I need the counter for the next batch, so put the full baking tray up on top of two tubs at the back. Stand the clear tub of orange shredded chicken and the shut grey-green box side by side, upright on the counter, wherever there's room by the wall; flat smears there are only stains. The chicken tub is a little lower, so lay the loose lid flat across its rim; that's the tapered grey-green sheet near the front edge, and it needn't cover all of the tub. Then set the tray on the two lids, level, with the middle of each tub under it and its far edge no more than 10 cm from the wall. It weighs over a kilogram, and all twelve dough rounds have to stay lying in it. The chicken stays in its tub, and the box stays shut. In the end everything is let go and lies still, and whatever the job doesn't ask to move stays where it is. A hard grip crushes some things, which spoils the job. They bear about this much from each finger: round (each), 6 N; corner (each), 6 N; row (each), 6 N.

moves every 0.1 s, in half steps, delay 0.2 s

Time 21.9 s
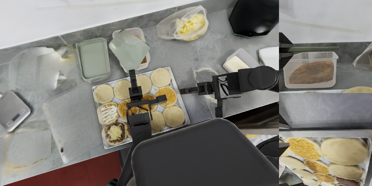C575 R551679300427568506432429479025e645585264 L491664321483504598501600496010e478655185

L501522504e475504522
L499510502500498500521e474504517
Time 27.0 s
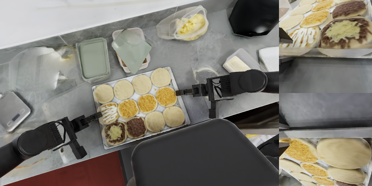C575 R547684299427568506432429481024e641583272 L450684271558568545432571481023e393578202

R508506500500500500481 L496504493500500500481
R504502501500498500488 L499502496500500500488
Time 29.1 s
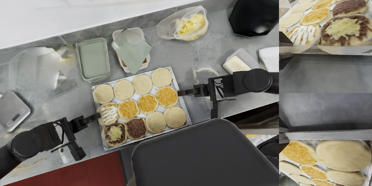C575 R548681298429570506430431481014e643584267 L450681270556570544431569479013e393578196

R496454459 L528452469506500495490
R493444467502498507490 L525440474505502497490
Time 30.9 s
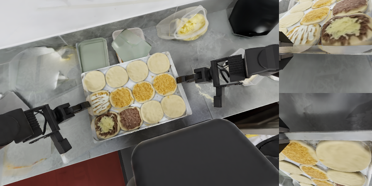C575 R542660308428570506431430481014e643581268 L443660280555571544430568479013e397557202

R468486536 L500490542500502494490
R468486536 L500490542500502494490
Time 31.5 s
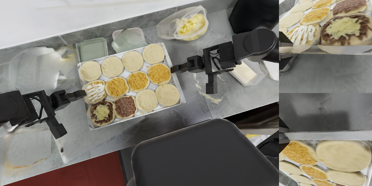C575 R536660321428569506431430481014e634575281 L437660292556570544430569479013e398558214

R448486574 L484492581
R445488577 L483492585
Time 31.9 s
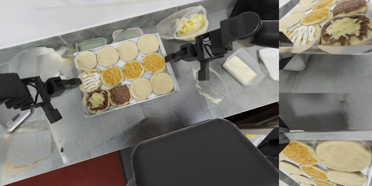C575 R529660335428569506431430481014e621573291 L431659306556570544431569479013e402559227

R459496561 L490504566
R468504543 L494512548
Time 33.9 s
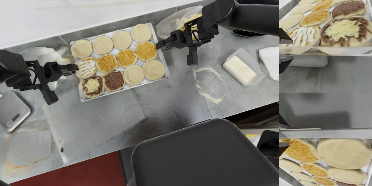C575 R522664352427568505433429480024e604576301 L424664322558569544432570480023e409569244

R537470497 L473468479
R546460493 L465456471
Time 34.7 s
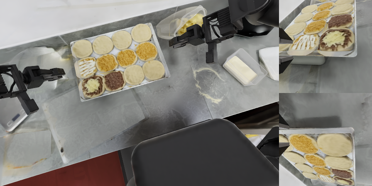C575 R535648345427568505432429480024e620568292 L416648310558569544432570480023e403559229

R512488489 L495484488
R506498495 L497494495
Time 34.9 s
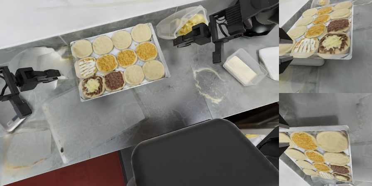C575 R538643343427568506432429480024e624567289 L415644307558569544432570480023e402556225

R503502497
R503502497
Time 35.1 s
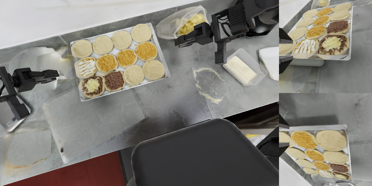C575 R539642343427568506433429480024e625567288 L415642306558568545432571480023e401556223

R503502497
R503502497
R503502497
hold
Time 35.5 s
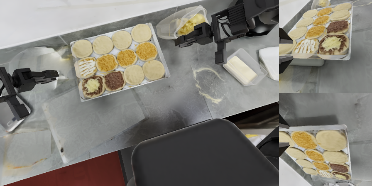C575 R539642343427568506433429480024e625567288 L414642306558568545432571480023e401556223

hold
hold
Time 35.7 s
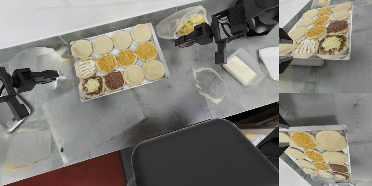C575 R539642342427568505433429480024e625567288 L414642306558568544432571480023e401556223

hold
hold
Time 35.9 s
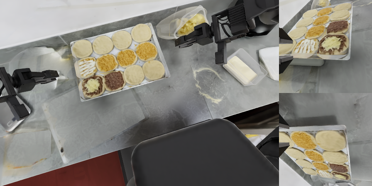C575 R539642342427568505433429480024e625567288 L414642306558568544432571480023e401556223

hold
hold
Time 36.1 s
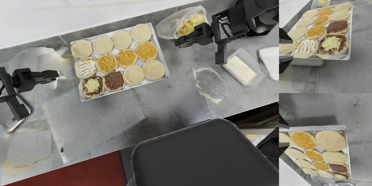C575 R539642342427568505433429480024e625567288 L414642305558568544432571480023e401556223

hold
hold
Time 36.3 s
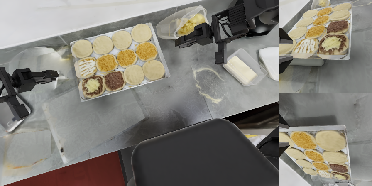C575 R539642342427568505433429480024e625567288 L414642305558568544432571480023e401556223

hold
hold
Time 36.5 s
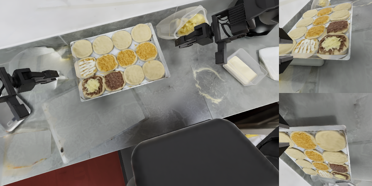C575 R539642342427568505433429480024e625567288 L414642305558568544432571480023e401556223

hold
hold
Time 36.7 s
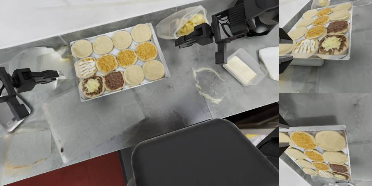C575 R539642342427568505433429480024e625567288 L414642305558568544432571480023e401556223

done
